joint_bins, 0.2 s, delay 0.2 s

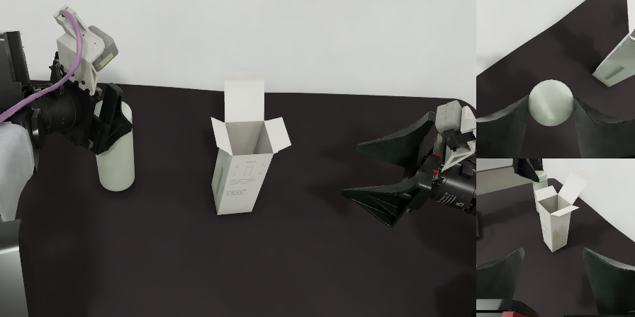R joints 23 44 18 22 -38 -2, 217 -102 208, 47 88 -5, 88 -47 -1, 87. L joints 10 72 44 -7 50 27, 340 249 174, 65 -66 -38, -70 -71 3, 59. Camera -119 194 687, 58 -20 -79, -11 -98 17

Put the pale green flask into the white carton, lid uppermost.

128 128 128 128 128 128 255 128 128 128 128 128 128 54
